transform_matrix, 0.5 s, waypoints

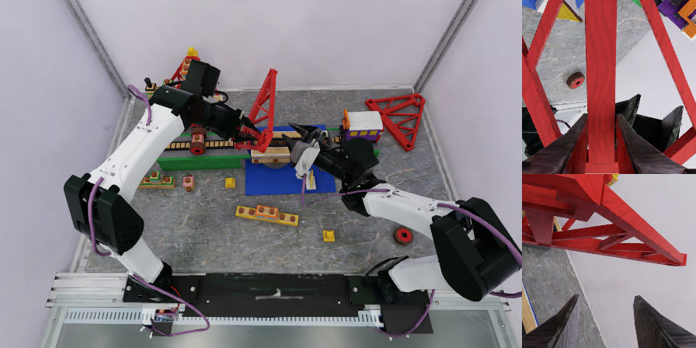R 348 -42 256, 53 84 11, 49 -41 77, 33. L 349 47 249, 31 -58 -76, 65 -46 61, 16. Camera -110 4 850, 49 3 -87, 1 -100 -3
right matrix: -0.692 0.486 0.534 0.348 0.357 -0.412 0.838 -0.042 0.627 0.771 0.111 0.256; gripper: 0.033
left matrix: 0.697 0.647 0.309 0.349 0.679 -0.455 -0.576 0.047 -0.232 0.611 -0.757 0.249; gripper: 0.016

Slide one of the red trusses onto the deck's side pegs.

right gripper: 0.034
left matrix: 0.792 0.511 0.335 0.343 0.570 -0.422 -0.705 0.020 -0.219 0.749 -0.625 0.286; gripper: 0.001
